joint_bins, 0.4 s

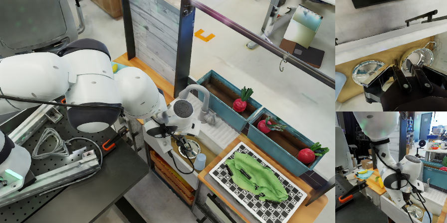R joints -35 77 16 -92 -5 166 -15, 562 -152 -65, 8 22 -97, 18 96 23, 26. Camera 145 -595 1044, 36 42 -83, 75 -66 -1

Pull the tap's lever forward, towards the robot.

124 111 130 112 128 127 129 77
